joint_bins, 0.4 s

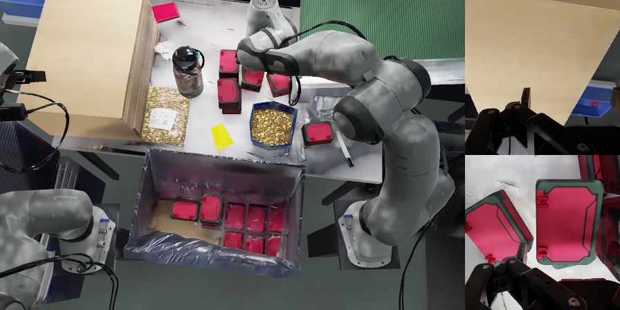R joints 38 32 -5 -100 4 132 47, 555 -113 105, 0 0 -100, 26 97 -1, 88. L joints 2 -63 9 -160 5 126 6, 353 533 401, 48 0 -88, -1 100 -1, 88. Camera -150 1 1292, 30 -2 -96, -2 -100 1

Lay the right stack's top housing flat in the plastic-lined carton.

128 133 129 128 128 134 128 255 128 128 128 128 128 128 128 255
